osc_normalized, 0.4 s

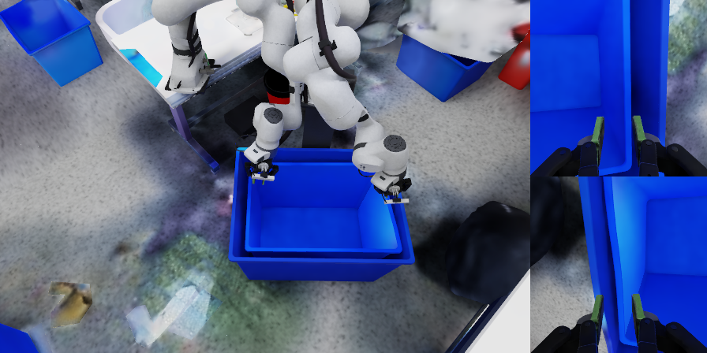R -415 -611 561, 2 -24 -97, -12 96 -24, 30. L -423 -75 555, -23 15 -96, -14 97 19, 31. Camera -1141 -247 1802, 51 10 -86, 15 -99 -3

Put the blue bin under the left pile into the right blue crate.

[0.002, 0.003, 0.000, 0.005, 0.000, 0.000, 0.27, 0.008, -0.001, -0.003, -0.006, -0.001, 0.001, 0.27]
